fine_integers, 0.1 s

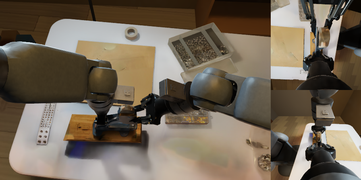R 367 5 202, 0 64 -77, 100 3 3, 27. L 367 104 135, -2 7 -100, -100 -2 2, 19. Camera 121 -19 925, 43 2 -90, 5 -100 0
36679,501,20175,-17851,-18603,-6750,2733,36709,10372,13485,-22146,21758,1062,1853

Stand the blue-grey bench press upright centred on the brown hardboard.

37381,525,20683,-18783,-17886,-7299,0,38540,10563,13902,-21114,22589,982,0
